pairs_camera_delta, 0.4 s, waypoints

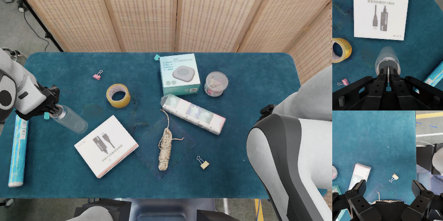R 266 84 544, 1 39 92, -12 91 -39, 85. L -380 -4 646, 1 37 93, -69 67 -26, 3. Camera 840, 0 -36 -93

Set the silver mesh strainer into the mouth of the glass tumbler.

L: position x=-3 y=-4 z=+10 rotation rx=+0.1 ry=-0.6 rz=+0.2 grip=-3
